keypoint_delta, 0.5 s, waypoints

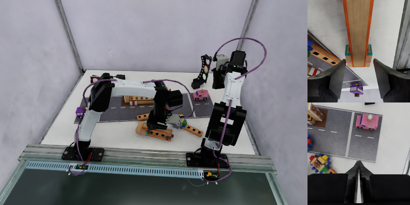R 302 580 734, -17 62 76, 98 1 21, 0. L -13 735 604, -2 100 0, -31 -1 -95, 54. Camera 819, -1 69 73, 100 1 0

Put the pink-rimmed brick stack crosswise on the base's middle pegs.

L501530500505501505502500497
